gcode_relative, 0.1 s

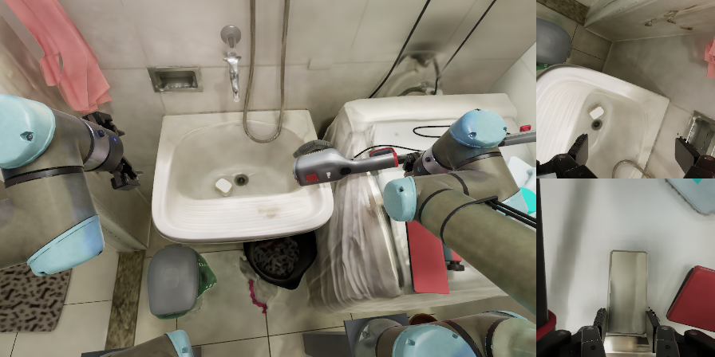R 384 -459 89, 11 -13 -99, -99 -8 -10, 42. L 439 237 247, 50 -1 -87, 82 32 47, 87. Camera 80 6 757, 48 -10 -87, -11 -99 6

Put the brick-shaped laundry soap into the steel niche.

T1 G91 G1 X2.0 Y11.7 Z8.1 A-0.1 B-0.6 C0.0 S1.3
T2 G91 G1 X0.0 Y0.0 Z0.0 A0.0 B0.0 C0.0 S87.2
